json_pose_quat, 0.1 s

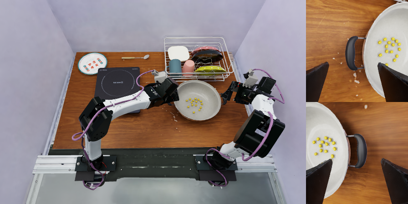R 330 -405 121, 72 25 -65, 0 -94 -35, 86. L 325 -63 123, 69 -23 -69, 1 -94 33, 86. Camera -171 23 937, 50 -1 -87, 0 -100 1
{"right": {"position": [0.330, -0.405, 0.121], "rotation": [0.165, -0.907, 0.068, -0.382], "gripper": 0.086}, "left": {"position": [0.325, -0.063, 0.123], "rotation": [0.153, 0.916, 0.067, 0.364], "gripper": 0.086}}

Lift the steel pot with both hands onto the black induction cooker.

{"right": {"position": [0.341, -0.402, 0.105], "rotation": [0.162, -0.904, 0.065, -0.390]}, "left": {"position": [0.333, -0.070, 0.106], "rotation": [0.153, 0.916, 0.068, 0.364]}}
